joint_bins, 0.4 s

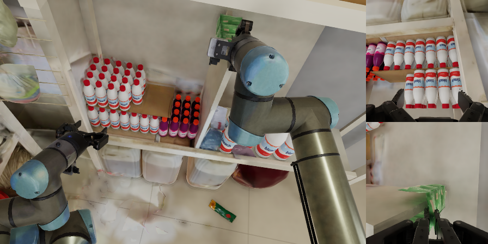R joints 112 -88 78 -140 -102 97, 602 -59 1037, 87 13 -48, 48 7 88, 9. L joints -61 -33 -151 -31 66 17, 373 310 728, 84 1 -54, -1 100 0, 87. Camera 18 2 1469, 54 2 -84, 25 -96 13

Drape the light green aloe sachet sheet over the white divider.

128 128 128 128 128 128 0 128 128 128 128 128 128 254
